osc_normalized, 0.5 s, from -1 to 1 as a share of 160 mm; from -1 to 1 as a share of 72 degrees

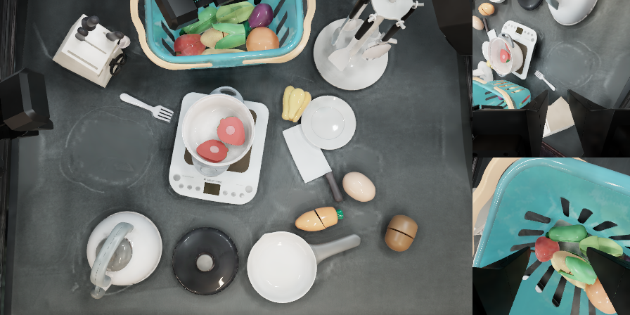R 211 44 101, 6 38 -92, 47 -83 -30, 73. L 11 270 183, 2 -42 -91, -17 89 -42, 25. Camera -110 9 706, 12 -1 -99, -6 -100 0

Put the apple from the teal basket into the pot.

[-0.036, 0.065, -0.147, -0.006, 0.031, 0.023, -0.49, 0.000, 0.000, 0.000, 0.000, 0.000, 0.000, 0.42]
